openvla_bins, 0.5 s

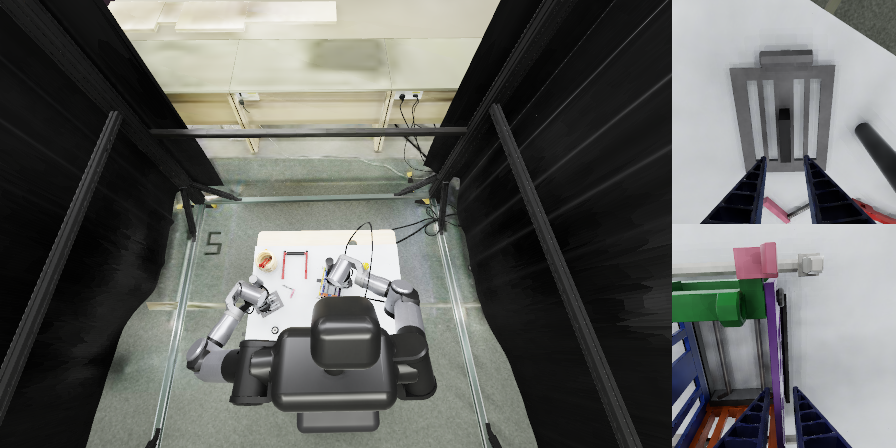R 20 322 1367, 0 41 91, 98 17 -7, 20. L -341 390 1339, -1 42 91, -51 -78 36, 32. Camera 1440, 1 -42 -91

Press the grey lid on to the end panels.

128 128 128 128 128 128 49 128 131 135 128 128 128 78
